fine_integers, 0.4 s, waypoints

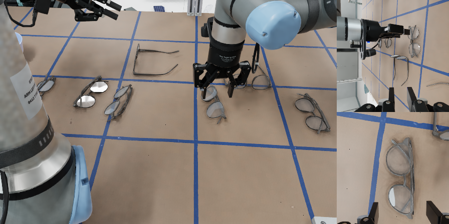R 424 -51 71, 0 1 -100, 16 -99 -1, 66. L 527 222 244, 1 -89 -45, -7 45 -89, 20. Camera -134 47 572, 69 4 -72, 6 -100 1
42410,-5077,7098,-31243,-2514,3,6622,52666,22243,24393,952,-26518,16278,1962

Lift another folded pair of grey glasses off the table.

42379,-5432,1214,-31338,-2392,-30,6584,52657,22228,24397,947,-26511,16276,1948
